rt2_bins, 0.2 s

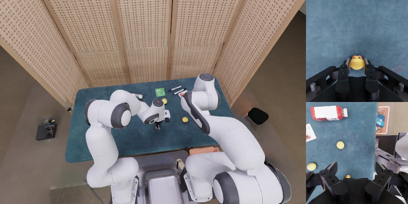R 331 -239 304, -1 1 -100, -100 -3 1, 85. L 382 -12 28, -2 1 -100, -100 -7 2, 29. Camera -182 43 1198, 57 -2 -82, -7 -100 -2

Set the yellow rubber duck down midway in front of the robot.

0 128 128 128 128 128 128 0 128 128 128 128 128 128 255
